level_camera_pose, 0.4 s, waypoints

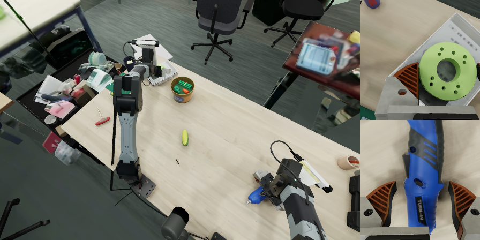R 371 787 91, 17 98 9, 51 -1 -86, 85. L -140 755 782, 16 71 68, 98 -4 -20, 91. Camera 807, 0 87 49, 100 0 0
R593697273517598509551499414085 L465689445516571568598496480091

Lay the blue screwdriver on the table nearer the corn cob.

R593697273518598509551498414016 L465688445517571568598496480108
